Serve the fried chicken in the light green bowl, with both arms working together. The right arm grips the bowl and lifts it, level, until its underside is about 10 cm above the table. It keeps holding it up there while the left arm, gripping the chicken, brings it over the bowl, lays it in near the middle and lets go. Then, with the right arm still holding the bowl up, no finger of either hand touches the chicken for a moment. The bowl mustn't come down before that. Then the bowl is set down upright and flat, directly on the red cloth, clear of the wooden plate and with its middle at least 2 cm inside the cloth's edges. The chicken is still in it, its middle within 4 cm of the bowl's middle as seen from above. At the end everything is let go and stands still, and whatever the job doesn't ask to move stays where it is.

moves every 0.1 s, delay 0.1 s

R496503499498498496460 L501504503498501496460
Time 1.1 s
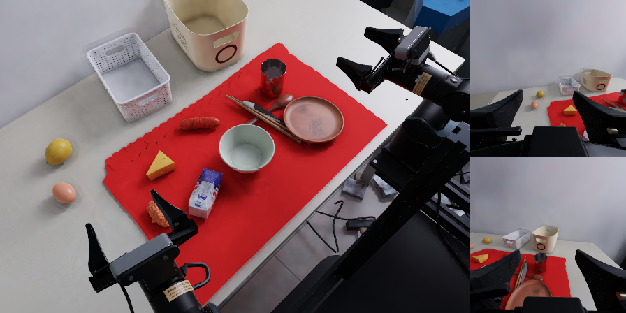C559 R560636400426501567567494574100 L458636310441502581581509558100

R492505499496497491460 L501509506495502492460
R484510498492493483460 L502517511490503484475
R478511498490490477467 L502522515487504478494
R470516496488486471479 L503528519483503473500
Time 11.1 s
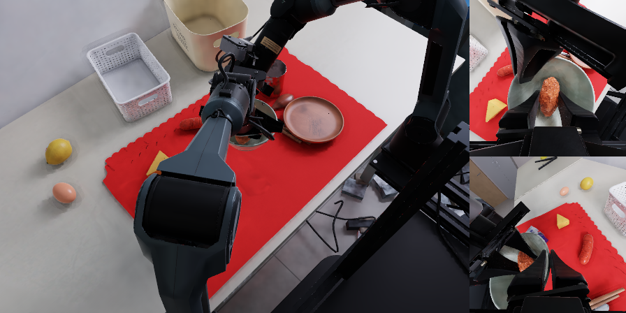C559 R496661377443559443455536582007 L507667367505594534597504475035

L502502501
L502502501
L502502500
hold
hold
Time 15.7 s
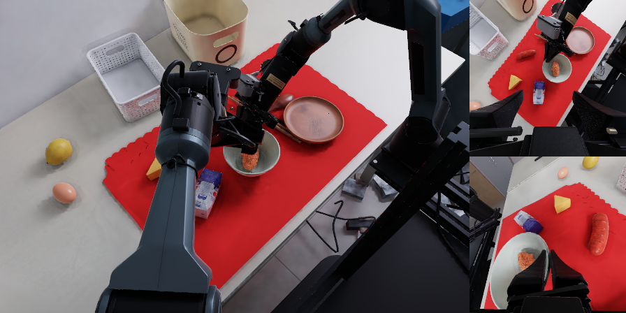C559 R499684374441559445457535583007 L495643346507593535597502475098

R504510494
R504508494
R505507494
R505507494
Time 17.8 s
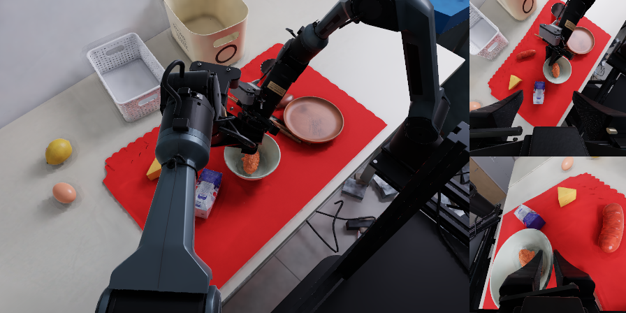C559 R501687372444559442455537581019 L495643346507593535597502475098

R497495504
R499492506
R502488509
R508479514
R514472517
R523462520500500501500
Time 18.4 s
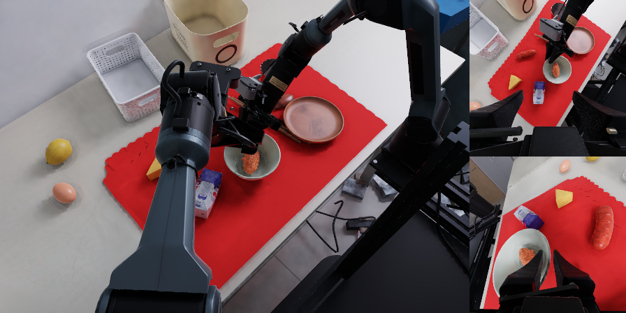C559 R503683376443560444456535583019 L495643346507593535597502475098

R530456521500501500500
R535458519501501500540
R537462516502502499540
R532472510501501499540
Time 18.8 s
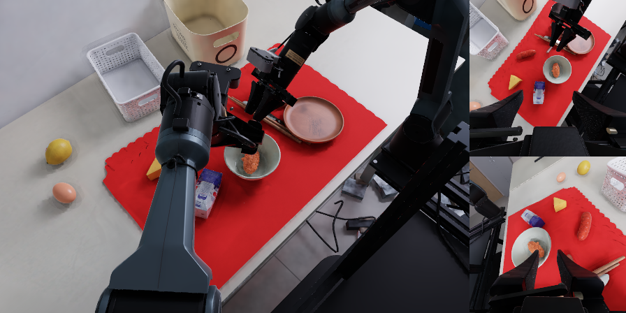C559 R512670383441561447458532585051 L495643346507593535597502475098

R526480506501501499540
R516488502499501499535
R509493499499500500519
R504496498498500500505
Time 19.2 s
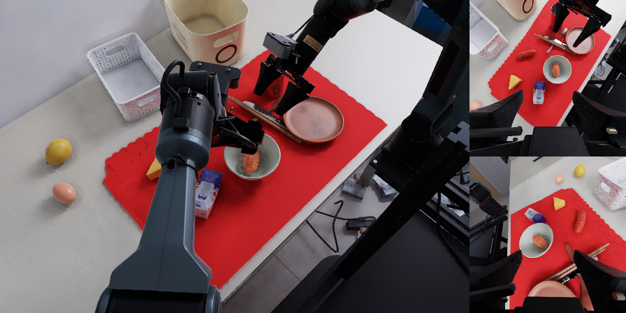C559 R518666386441563449459531586098 L495643346507593535597502475098

R503496498
R502496498
R502496498
R501497498
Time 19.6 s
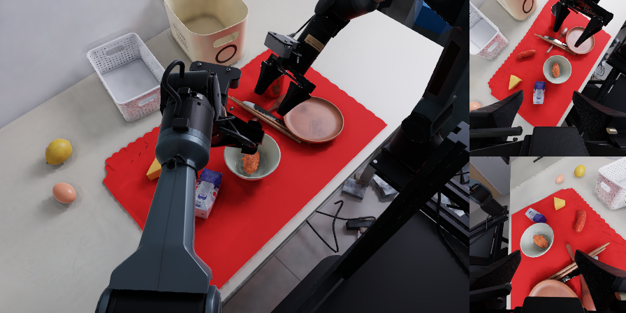C559 R518665385441562449459531586098 L495643346507593535597502475098

R501498499
hold
hold
hold
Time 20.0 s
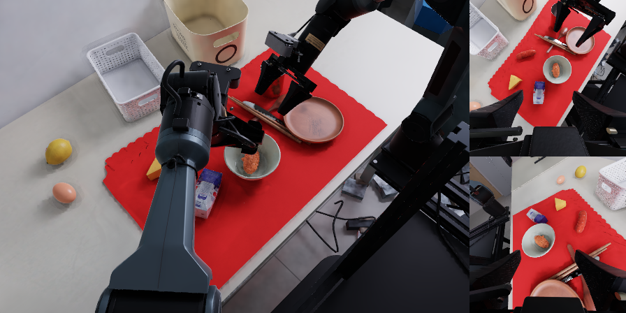C559 R519665385441562448459532585098 L495643346507593535597502475098

hold
hold
hold
hold
